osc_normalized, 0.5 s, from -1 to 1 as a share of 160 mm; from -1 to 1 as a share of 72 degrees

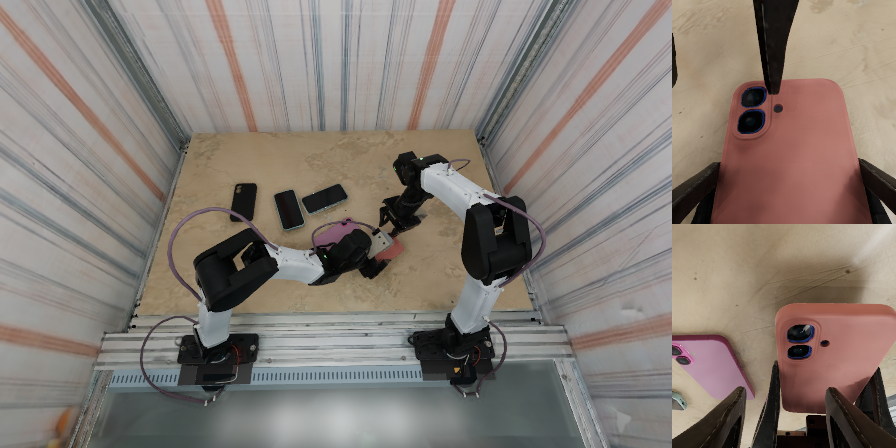R 301 -153 85, -15 34 -93, -87 -49 -4, 44. L 254 -130 40, 43 -69 -58, -85 -52 -2, 75. Camera -114 -2 849, 50 0 -87, -1 -100 0

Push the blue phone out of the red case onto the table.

[0.007, -0.004, -0.090, -0.001, 0.002, 0.016, 1.00, 0.000, 0.000, 0.000, 0.000, 0.000, 0.000, -0.17]
